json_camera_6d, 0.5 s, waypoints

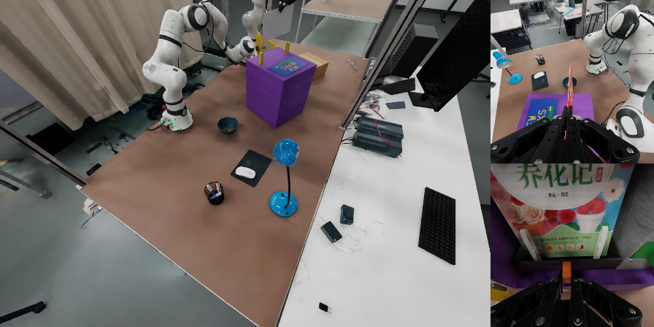R 152 -587 1362, 44 87 24, -79 50 -35, 15. L 184 -806 927, -53 78 32, -63 -62 47, 4. Camera 861, -1 -59 -81
{"right": {"position": [0.152, -0.587, 1.362], "rotation": [0.426, 0.038, -0.904, -0.792, 0.499, -0.352], "gripper": 0.015}, "left": {"position": [0.184, -0.806, 0.927], "rotation": [-0.570, -0.050, -0.820, -0.627, -0.619, 0.473], "gripper": 0.004}}

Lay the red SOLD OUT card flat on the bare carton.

{"right": {"position": [0.154, -0.587, 1.362], "rotation": [0.436, 0.021, -0.900, -0.779, 0.510, -0.365], "gripper": 0.036}, "left": {"position": [0.268, -0.883, 1.005], "rotation": [-0.660, 0.111, -0.743, -0.551, -0.744, 0.378], "gripper": 0.000}}
